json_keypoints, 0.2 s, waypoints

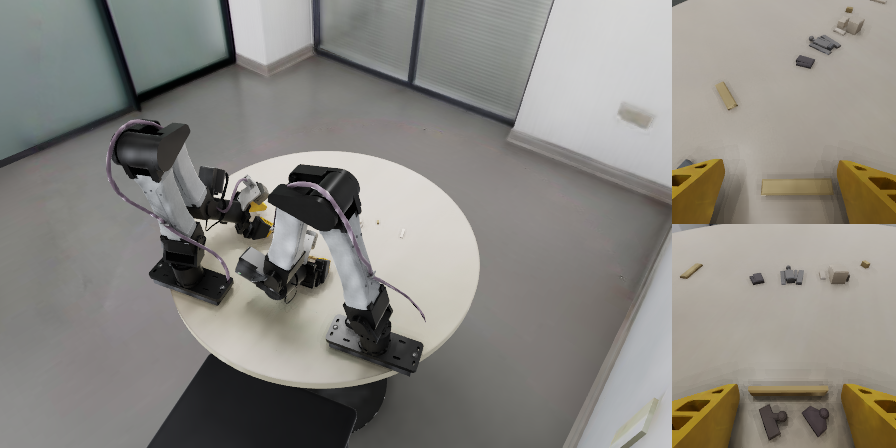R 172 0 13, 90 1 -43, 1 -100 0, 67. L 252 162 27, 63 -58 -52, -70 -72 -3, 76. Camera -507 -349 877, 66 27 -70, 38 -93 0
{"right": {"points": [63.4, -1.1, 64.9, 171.0, 43.4, 12.8, 172.1, -43.5, 13.2]}, "left": {"points": [176.4, 231.6, 89.4, 218.3, 127.4, 25.6, 284.8, 195.9, 28.9]}}

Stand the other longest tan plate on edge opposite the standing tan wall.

{"right": {"points": [63.6, 3.9, 85.7, 171.5, 53.3, 38.5, 172.6, -33.8, 30.9]}, "left": {"points": [176.4, 231.5, 89.3, 217.9, 126.9, 25.5, 284.9, 195.9, 28.7]}}
